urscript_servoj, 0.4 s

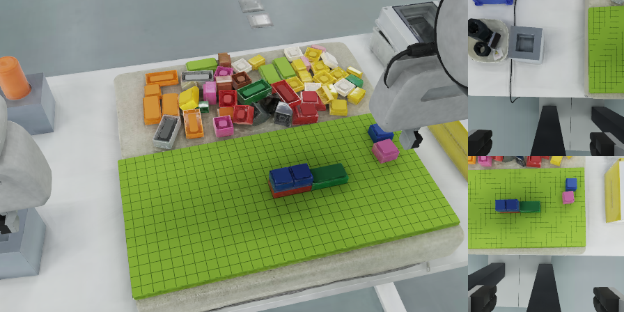R joints 0 -39 -1 -158 -1 120 45, 331 -258 260, 1 0 -100, 0 -100 0, 78. L joints 0 -37 0 -159 1 121 44, 328 251 245, -1 2 -100, 0 -100 -2, 78. Camera 60 41 621, 62 -14 -78, -22 -98 0
servoj([-0.0009, -0.6832, -0.0190, -2.7608, -0.0168, 2.0902, 0.7792]) # right
rq_move(0) # right
servoj([0.0038, -0.6534, -0.0079, -2.7793, 0.0151, 2.1101, 0.7750]) # left
rq_move(0) # left

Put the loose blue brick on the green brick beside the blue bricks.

servoj([-0.0113, -0.5206, -0.0435, -2.7079, -0.0289, 2.2025, 0.7536]) # right
rq_move(82) # right
